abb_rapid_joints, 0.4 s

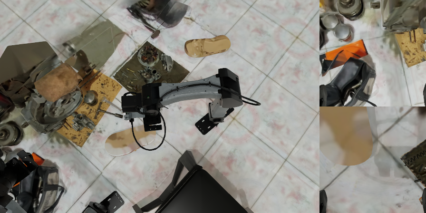R joints 55 94 80 -74 -4 -4, 165 -81 128, -3 7 -100, 85 -53 -6, 98. L joints 12 77 99 -83 6 12, 281 375 304, 49 0 -87, -1 -100 -1, 98. Camera -15 20 1036, 21 -17 -96, -63 -77 0
T_ROB_R: MoveAbsJ [54.6,93.9,79.7,-73.6,-3.8,-3.8], vmax, fine, tool0;
T_ROB_R: g_MoveTo 98.2;
T_ROB_L: MoveAbsJ [12.4,77.4,99.4,-83.1,5.7,11.8], vmax, fine, tool0;
T_ROB_L: g_MoveTo 98.2;

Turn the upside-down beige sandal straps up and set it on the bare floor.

T_ROB_R: MoveAbsJ [58.6,99.7,83.9,-74.0,-6.4,-6.4], vmax, fine, tool0;
